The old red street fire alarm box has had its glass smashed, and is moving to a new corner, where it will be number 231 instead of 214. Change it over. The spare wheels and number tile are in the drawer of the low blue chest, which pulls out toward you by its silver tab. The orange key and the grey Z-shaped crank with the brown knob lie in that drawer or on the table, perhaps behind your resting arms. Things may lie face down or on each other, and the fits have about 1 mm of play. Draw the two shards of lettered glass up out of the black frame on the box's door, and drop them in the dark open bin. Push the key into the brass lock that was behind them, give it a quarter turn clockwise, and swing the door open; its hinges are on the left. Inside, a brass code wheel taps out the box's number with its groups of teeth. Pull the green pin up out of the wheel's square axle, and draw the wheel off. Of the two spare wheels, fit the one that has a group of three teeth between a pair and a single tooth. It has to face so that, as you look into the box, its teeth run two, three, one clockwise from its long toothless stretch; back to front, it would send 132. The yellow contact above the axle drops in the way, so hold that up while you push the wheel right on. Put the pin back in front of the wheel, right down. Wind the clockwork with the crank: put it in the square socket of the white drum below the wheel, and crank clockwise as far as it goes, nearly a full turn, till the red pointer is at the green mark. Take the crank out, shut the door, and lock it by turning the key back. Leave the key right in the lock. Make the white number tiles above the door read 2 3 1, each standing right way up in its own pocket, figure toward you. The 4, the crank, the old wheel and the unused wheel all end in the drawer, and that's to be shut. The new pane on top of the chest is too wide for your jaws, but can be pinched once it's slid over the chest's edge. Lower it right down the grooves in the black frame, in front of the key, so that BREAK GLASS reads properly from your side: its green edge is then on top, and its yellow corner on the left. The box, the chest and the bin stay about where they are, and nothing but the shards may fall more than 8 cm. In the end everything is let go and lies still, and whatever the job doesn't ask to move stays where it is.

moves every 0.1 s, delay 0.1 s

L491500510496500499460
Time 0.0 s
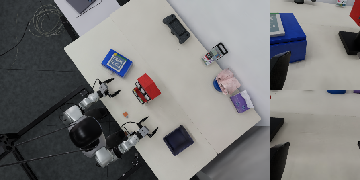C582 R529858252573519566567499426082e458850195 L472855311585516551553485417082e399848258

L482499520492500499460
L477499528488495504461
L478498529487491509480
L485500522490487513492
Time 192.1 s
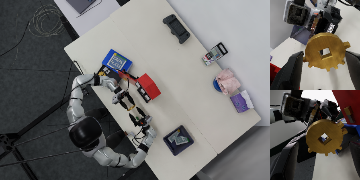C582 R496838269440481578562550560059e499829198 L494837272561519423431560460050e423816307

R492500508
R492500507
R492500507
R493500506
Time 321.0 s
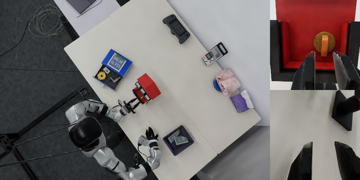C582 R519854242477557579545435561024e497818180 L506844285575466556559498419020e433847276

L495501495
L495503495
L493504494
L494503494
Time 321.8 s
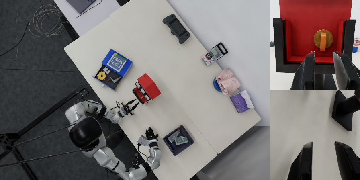C582 R519854242477557579545435561024e497818180 L503844283576466556559498419020e431848276

L499502499
L499502499
hold
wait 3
L488504504501500505480
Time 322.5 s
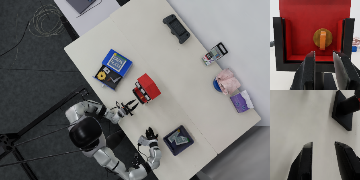C582 R519854242477557579545435561024e497818180 L503845283576466556559498419020e428848277

L477508508501499509480
L469509511501499512493
L468508510500500513500
L472508510500500511500
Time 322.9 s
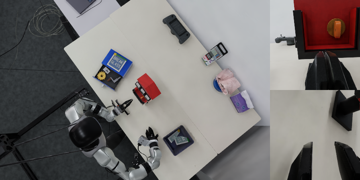C582 R519854242477557579545435561024e497818180 L492849287579476557560509420000e419847281

L473508510500500512500
L471511512500500514500
L473510512500500514500
L473510511500500514500
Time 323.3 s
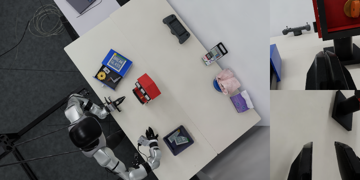C582 R519854242477557579545435561024e497818180 L481853291582489557558520421000e407843286

L471512512501500516500e470483507
L476510510501500513500e475486505
L476507511501499512500
L472509514502498514500
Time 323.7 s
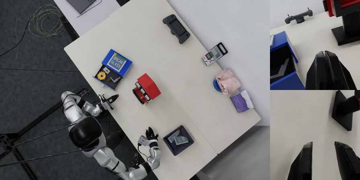C582 R519854242477557579545435561024e497818180 L472857295583503556553530421000e398837289

L472510513502498513500
L475508514501498512500
L477507516501499511500
L478507516501499510500
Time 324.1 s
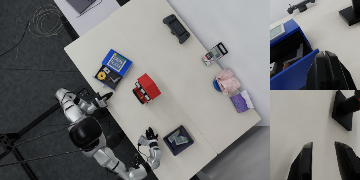C582 R519854242477557579545435561024e497818180 L462861300580515557548542422000e392830291

L483506513500499508500
L490503508500499505500
L492503507500499504500
L491503508500499504500
